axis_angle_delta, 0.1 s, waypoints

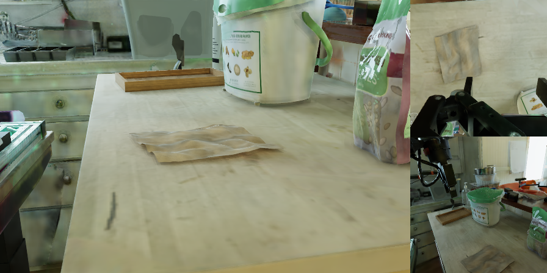R 342 -134 305, 15 1 -99, -6 100 0, 77. Camera 401 -794 188, 8 95 -29, 100 -8 0

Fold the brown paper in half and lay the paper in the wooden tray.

position: 5.4 -7.2 -10.2; rotation: -0.14 0.79 0.60 5.4; gripper: 4.6
